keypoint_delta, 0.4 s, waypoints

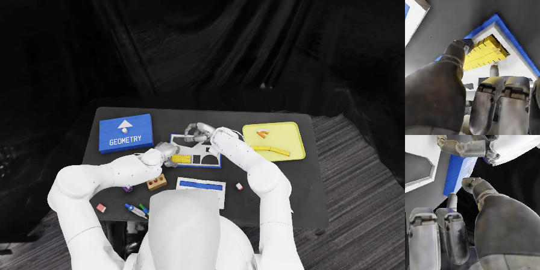R -80 1058 494, -86 48 -19, 0 -37 -93, 21, tips -43 -82 197, -41 -108 196, -22 -77 99, -3 -78 93, 16 -85 82. L -134 1127 408, 15 99 3, 4 -4 100, 47, tips -53 65 199, -53 121 199, -28 75 100, -8 77 94, 9 86 86. Camera 1154, 0 90 43, 100 0 0

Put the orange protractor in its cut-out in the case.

R500500500500502504500498496t500500500i500500500m500500500 L499457500501499505501499495t499499500i499501500r500500500l500500500
